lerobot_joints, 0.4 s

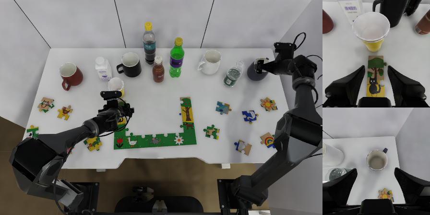R joints -25 114 -96 17 44 -30, 493 -482 134, 57 -3 -82, -5 -100 0, 99. L joints -33 97 -46 62 24 -89, 353 171 36, 58 3 -82, 4 -100 0, 59. Camera 0 -8 850, 39 -1 -92, -1 -100 0
{"right_j1.pos": -24.9, "right_j2.pos": 113.8, "right_j3.pos": -95.5, "right_j4.pos": 16.7, "right_j5.pos": 43.5, "right_j6.pos": -29.7, "right_grip.pos": 99, "left_j1.pos": -33.0, "left_j2.pos": 97.4, "left_j3.pos": -46.2, "left_j4.pos": 62.2, "left_j5.pos": 24.5, "left_j6.pos": -89.1, "left_grip.pos": 59}

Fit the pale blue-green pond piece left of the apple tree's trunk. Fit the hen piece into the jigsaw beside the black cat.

{"right_j1.pos": -24.9, "right_j2.pos": 113.8, "right_j3.pos": -95.5, "right_j4.pos": 16.7, "right_j5.pos": 43.5, "right_j6.pos": -29.7, "right_grip.pos": 100, "left_j1.pos": -32.9, "left_j2.pos": 96.4, "left_j3.pos": -46.1, "left_j4.pos": 61.4, "left_j5.pos": 25.2, "left_j6.pos": -88.6, "left_grip.pos": 59}
